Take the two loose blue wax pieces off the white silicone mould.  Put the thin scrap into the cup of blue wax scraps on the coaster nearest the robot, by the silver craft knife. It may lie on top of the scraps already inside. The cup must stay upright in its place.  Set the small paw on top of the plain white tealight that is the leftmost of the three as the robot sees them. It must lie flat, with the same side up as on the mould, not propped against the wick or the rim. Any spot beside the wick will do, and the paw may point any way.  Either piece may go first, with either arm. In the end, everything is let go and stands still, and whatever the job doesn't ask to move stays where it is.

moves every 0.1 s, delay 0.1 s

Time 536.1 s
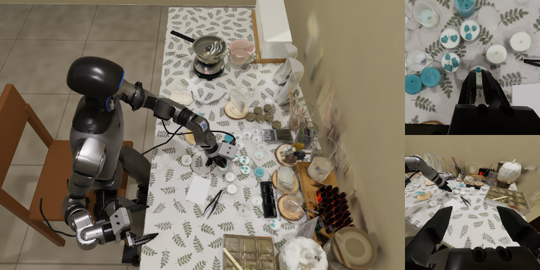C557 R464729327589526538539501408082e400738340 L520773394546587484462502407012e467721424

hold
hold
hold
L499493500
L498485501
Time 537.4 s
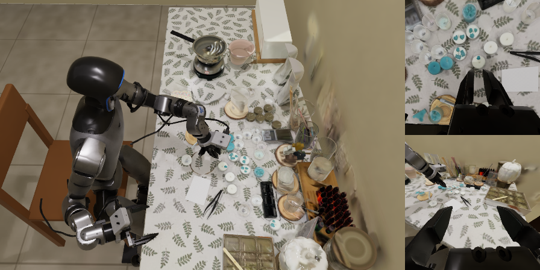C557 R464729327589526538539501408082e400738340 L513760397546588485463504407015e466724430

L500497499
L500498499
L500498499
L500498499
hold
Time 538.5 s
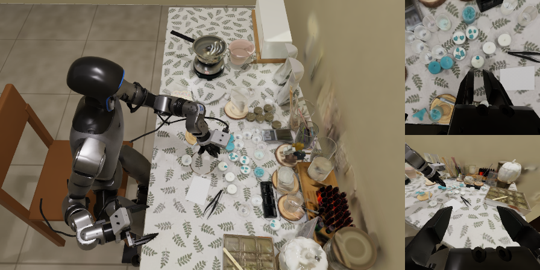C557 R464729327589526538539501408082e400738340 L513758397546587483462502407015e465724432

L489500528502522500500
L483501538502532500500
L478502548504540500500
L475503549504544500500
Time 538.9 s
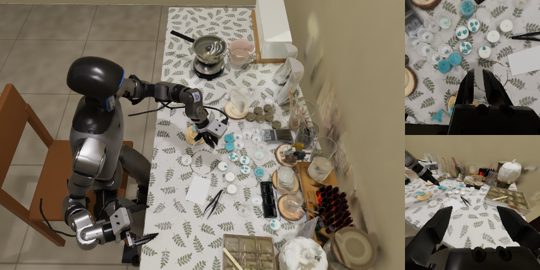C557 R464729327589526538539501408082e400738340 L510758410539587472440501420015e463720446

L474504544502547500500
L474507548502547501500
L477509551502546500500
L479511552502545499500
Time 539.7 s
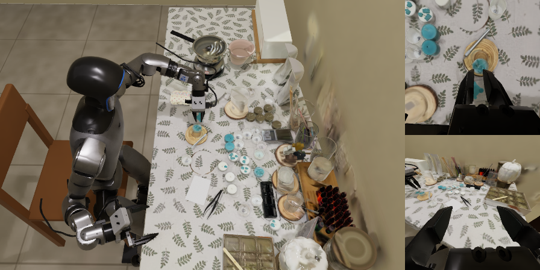C557 R464729327589526538539501408082e400738340 L495765441500588453400501502015e451710466

L498518512
L500513508
L501507508
L501504507
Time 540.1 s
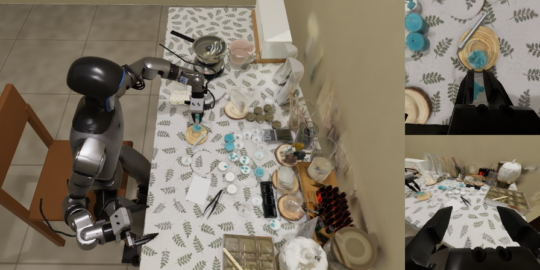C557 R464729327589526538539501408082e400738340 L494770443498588453400502506015e451714464

L500502506
L500502506
L500502506
L500502507
L500502505
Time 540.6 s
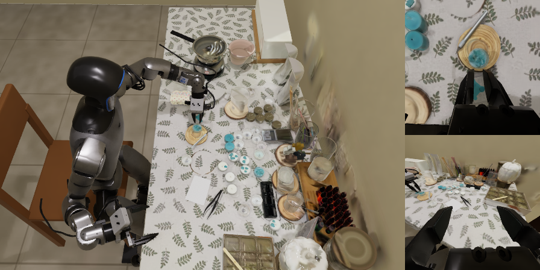C557 R464729327589526538539501408082e400738340 L494771444499588453400502506015e451714464

L500501503
hold
hold
hold
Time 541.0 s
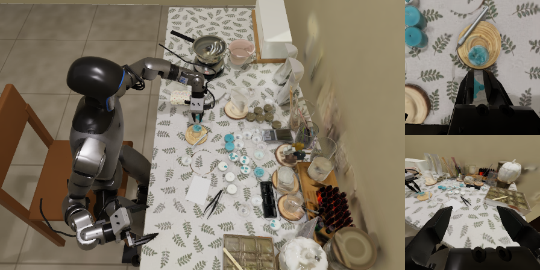C557 R464729327589526538539501408082e400738340 L494771445499589454400501505015e451714464

L500501498
L500502496
L499503494
L499502493
L498502492
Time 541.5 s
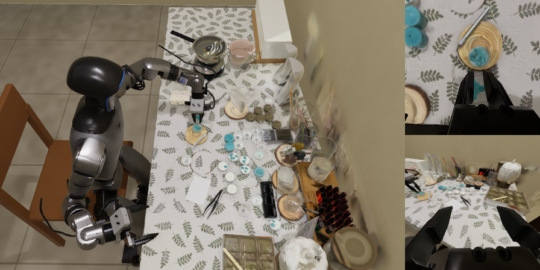C557 R464729327589526538539501408082e400738340 L494772444500589454400502505015e451714464

L498501493
L499500492
L499500492
L499500492
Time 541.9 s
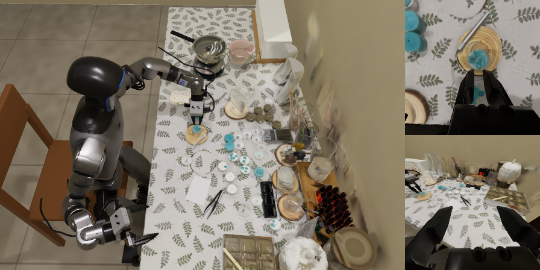C557 R464729327589526538539501408082e400738340 L493772441499589454400501504015e451714464

L499500492
L500499494
L500499496
L500499497
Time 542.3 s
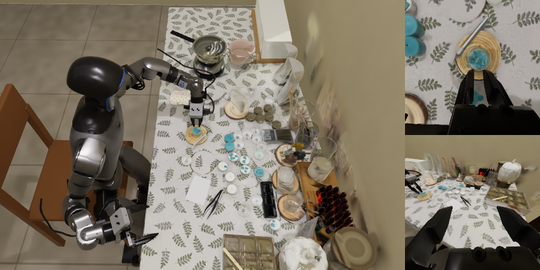C557 R464729327589526538539501408082e400738340 L493772439499589454400501504015e451714465

L501499498
L501495503
L501490507
L500481509
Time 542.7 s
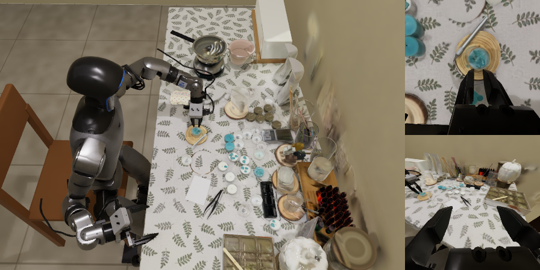C557 R464729327589526538539501408082e400738340 L492772440499589455400501505015e451713465

L501473511
L500468508
L500466505
L499470503
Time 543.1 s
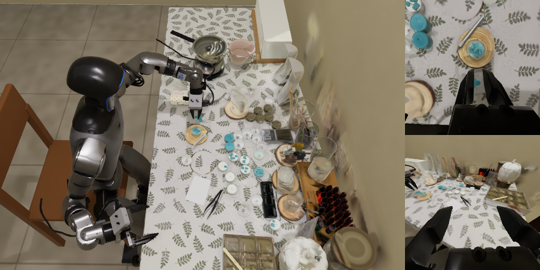C557 R464729327589526538539501408082e400738340 L492764445499590456400501504015e449709467

L500473501
L500481500
L501486498
L501491497
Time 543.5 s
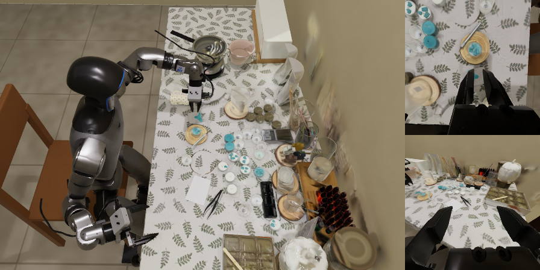C557 R464729327589526538539501408082e400738340 L491756447499590456400501505015e447706468

L502493497
L502495497
L502496497
L502496496
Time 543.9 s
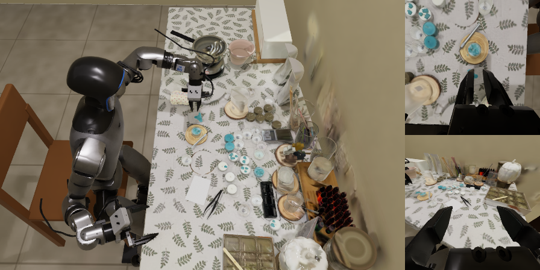C557 R464729327589526538539501408082e400738340 L491756447498590456400501505015e447705469

L502496497
L502497497
L502498499
hold
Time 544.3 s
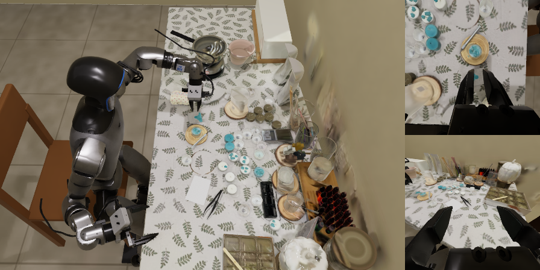C557 R464729327589526538539501408082e400738340 L492755446499589455400501505015e447705469

hold
hold
hold
hold
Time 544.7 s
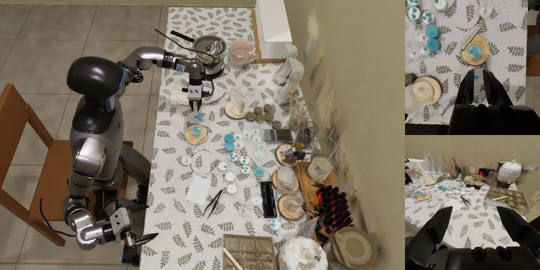C557 R464729327589526538539501408082e400738340 L492755446499589455400502505015e447705469

hold
hold
hold
hold
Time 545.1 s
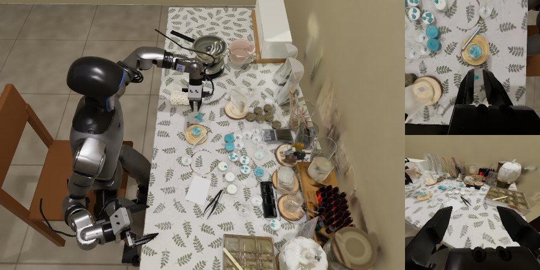C557 R464729327589526538539501408082e400738340 L492755446499589454400502505015e447705469

hold
hold
hold
hold
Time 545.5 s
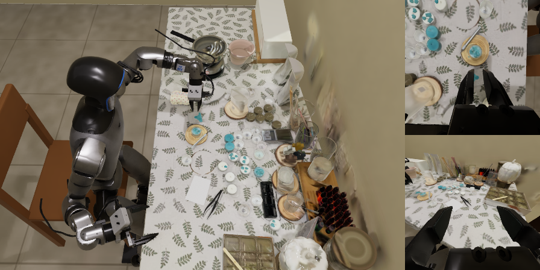C557 R464729327589526538539501408082e400738340 L492755446499589454400502505015e447705468

done
